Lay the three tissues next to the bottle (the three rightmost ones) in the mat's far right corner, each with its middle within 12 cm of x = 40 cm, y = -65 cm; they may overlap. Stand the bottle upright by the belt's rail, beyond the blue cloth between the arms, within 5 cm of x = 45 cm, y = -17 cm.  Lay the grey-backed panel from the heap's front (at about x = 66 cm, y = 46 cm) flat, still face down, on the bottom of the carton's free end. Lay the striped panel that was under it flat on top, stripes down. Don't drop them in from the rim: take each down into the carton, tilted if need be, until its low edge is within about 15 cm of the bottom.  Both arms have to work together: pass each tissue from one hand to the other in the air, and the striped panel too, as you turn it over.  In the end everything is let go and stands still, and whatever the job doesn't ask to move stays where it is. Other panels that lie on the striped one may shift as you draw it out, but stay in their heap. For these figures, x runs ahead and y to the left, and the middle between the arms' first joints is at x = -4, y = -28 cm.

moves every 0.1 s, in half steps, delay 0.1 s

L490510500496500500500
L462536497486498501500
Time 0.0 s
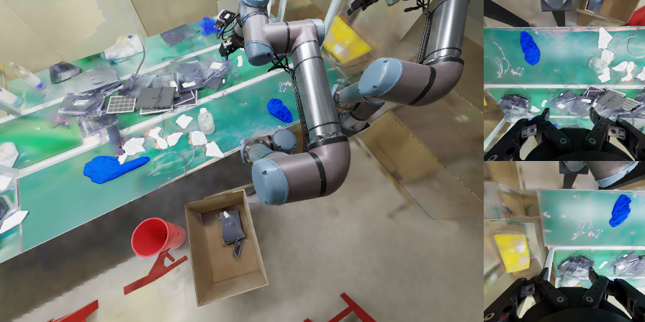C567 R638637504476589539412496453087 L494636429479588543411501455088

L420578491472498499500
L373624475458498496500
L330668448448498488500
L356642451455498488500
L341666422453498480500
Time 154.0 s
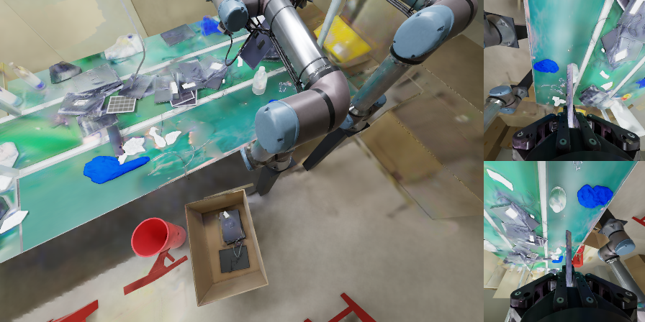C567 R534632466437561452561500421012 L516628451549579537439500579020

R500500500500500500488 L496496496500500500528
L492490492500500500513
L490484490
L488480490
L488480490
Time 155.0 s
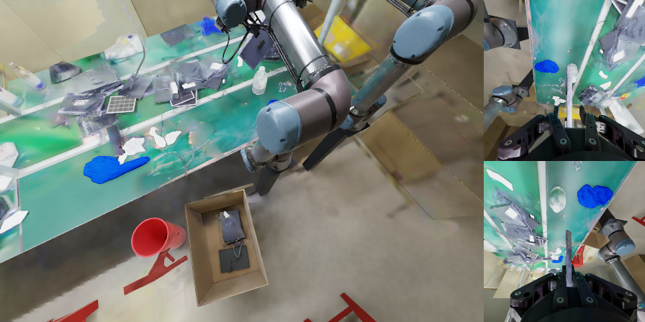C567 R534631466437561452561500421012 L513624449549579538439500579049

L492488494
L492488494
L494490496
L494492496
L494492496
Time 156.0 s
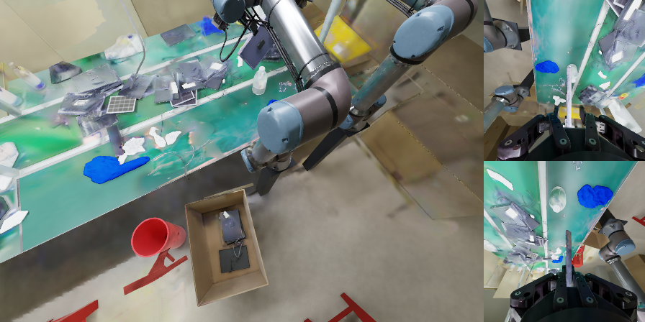C567 R534631466437561452561500421012 L512622448549579538439500579049

L496494498
L494494496
L494494496
L494494496
R500500500473528477490 L496494498
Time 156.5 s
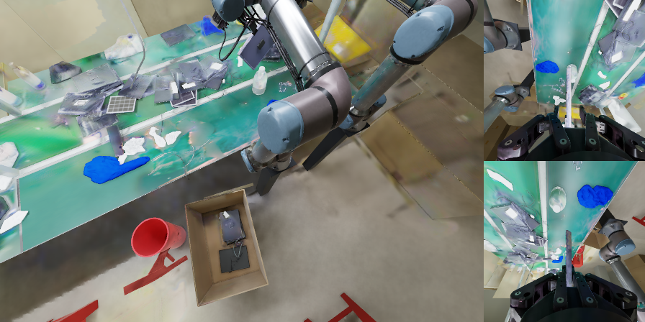C567 R534632466437561452561500421012 L511621447549579538439500579049

R500500500444556456490 L498496498
R500500500417582435490
R500500500401598424490
R500500500391608416490
R500498498387612412490
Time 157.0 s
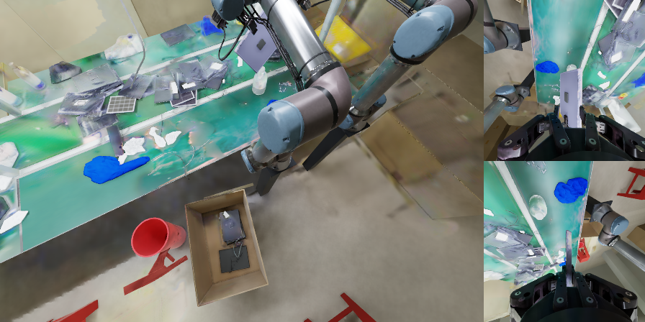C567 R534632466437562452525458413012 L511620447549579538439500579049

R500498500382614410490
R498498500380618409490
R498498500378620407490
R498498500376622405490
R498500500372626403490
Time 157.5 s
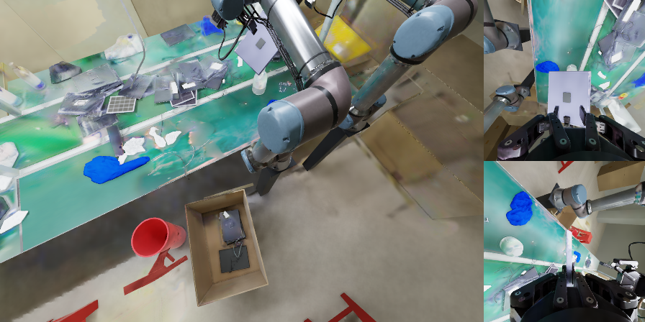C567 R534632466438562452465423447012 L511620447549579537439500579049

R498500500370628401490
R498500500368630399490
R498500500364634397490
R500500500362636395490
R500500500358640391490
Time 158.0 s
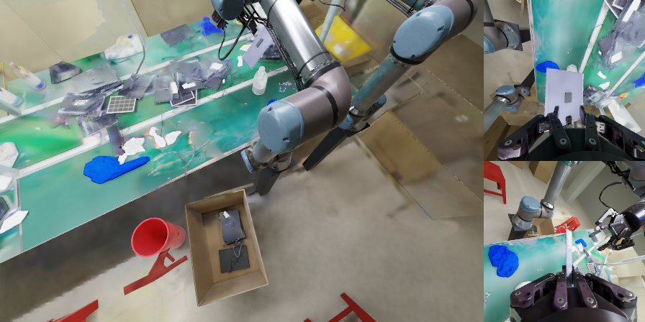C567 R534632466438562452423443528012 L511620447549579537439500579049

R500498500385614412490
R500498500409590431490
R500498500434564450490
R500498500459542470490
R500498500477522483490
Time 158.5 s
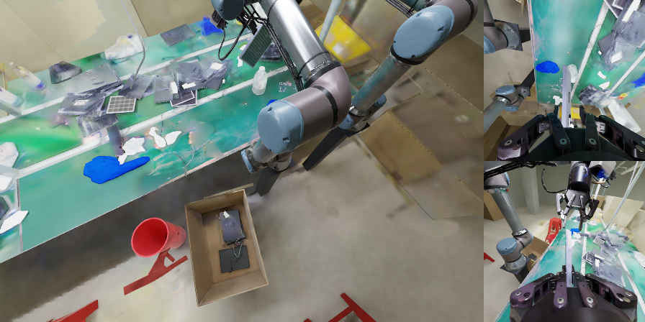C567 R534632466438562452434491574012 L511620447549579538439500579049

R500498500490510492490
R500498500496504496490
hold
hold
hold
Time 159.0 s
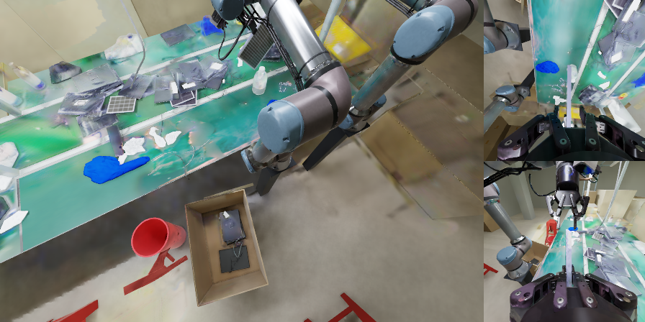C567 R534632466438561452439500579012 L511620447549579537439500579049

hold
hold
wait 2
R494490496
R490480492
R486470489
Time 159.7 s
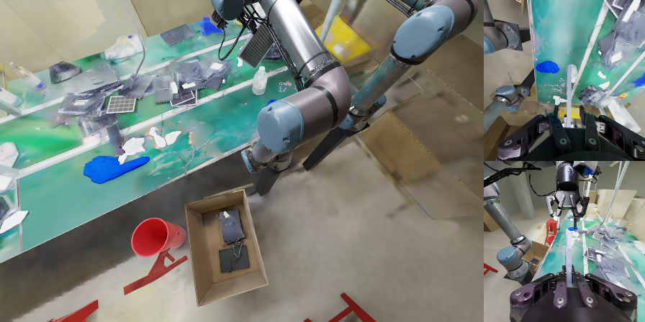C567 R533631466438562452439500579012 L511620447549579537439500579049

R483464485
R485466485
R485464485
R485462485
R483460483
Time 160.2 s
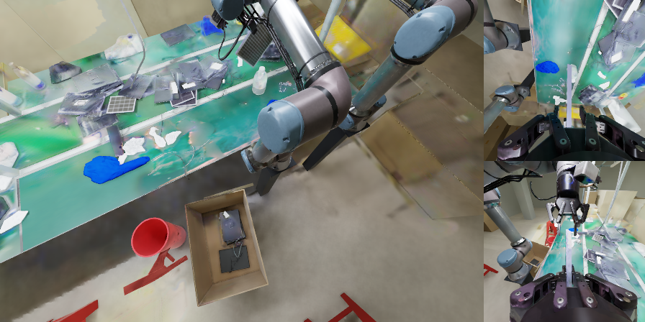C567 R531627464438562452439500579012 L511620447549579537439500579049

R483460483
R483464485
R488474488
R492482492
R496490496 L500500500500500500460
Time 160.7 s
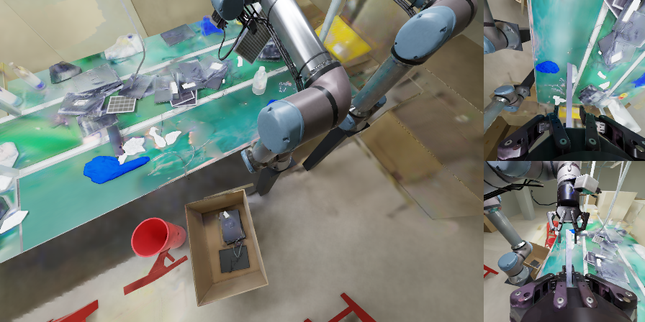C567 R529621461438562452439500579012 L511620447549579537439500579049

R498496498 L500500500500500500460
L500500502500500500460
R500498500
L500500500500500500463
L500500500500500500479
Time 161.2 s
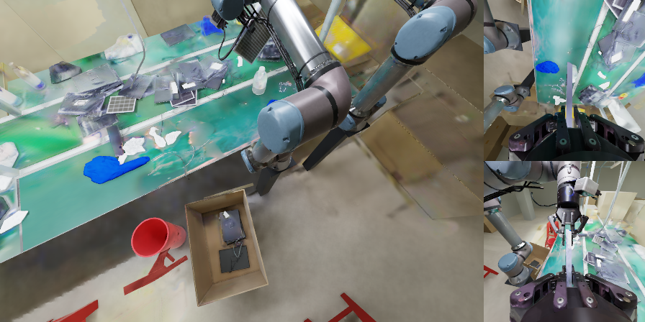C567 R529620461438562452439500579012 L511620447549579537439500579012

R500500500500502500536 L500500502500500500489
R500500500500502500536 L500500502500500500489
R500500500500502500536 L500500502500500500489
R500500500500500500536
R508494504500500500532
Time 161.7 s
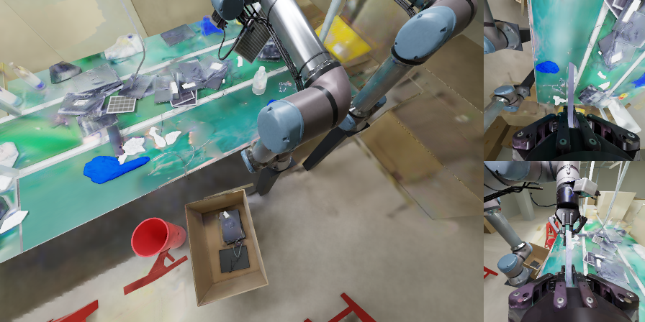C567 R529620461437562452439500579024 L511620447549579537439500579012

R512490508500500500516
R516484511
R519482513
R519480515
R519482513
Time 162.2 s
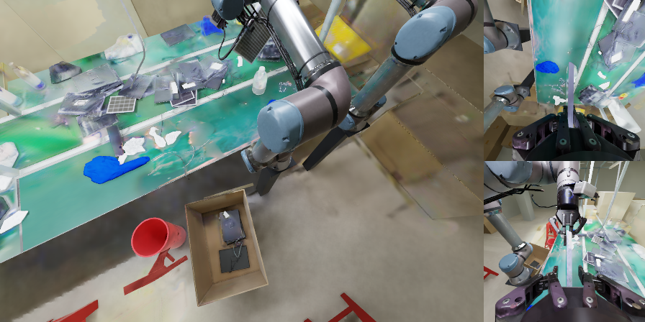C567 R531619462437561452439500580048 L511620447549579537439500579012

R517484513
R516484511
R514486511
R512488510
R512488510
